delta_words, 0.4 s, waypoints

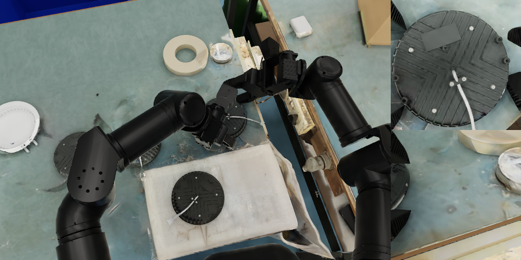R 113 875 468, -58 81 9, 80 59 -10, 62. L 57 906 329, 9 98 18, 89 0 -46, 94. Camera 889, 0 93 37, 100 0 0

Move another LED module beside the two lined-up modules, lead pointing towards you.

R left 6 up 5 near 8 tipnear 1 ccw 1 close 1 L right 4 up 8 away 7 tipaway 1
